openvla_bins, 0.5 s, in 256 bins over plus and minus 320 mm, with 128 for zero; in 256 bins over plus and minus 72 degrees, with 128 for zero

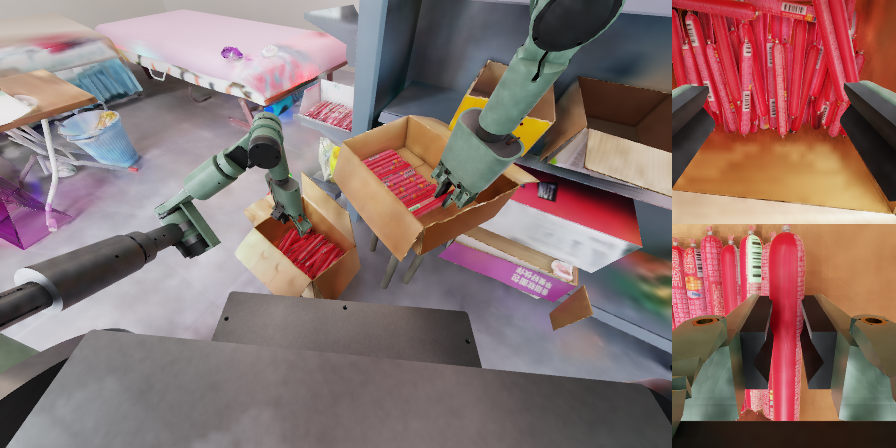R 237 -58 496, 12 36 93, 47 80 -37, 14. L -131 9 715, 1 60 80, -76 -51 40, 64. Base. Head 5 52. Camera 876, 0 -62 -79

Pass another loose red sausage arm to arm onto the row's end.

129 131 134 128 127 127 0 134 145 169 130 126 124 195 128 128 128 128 128
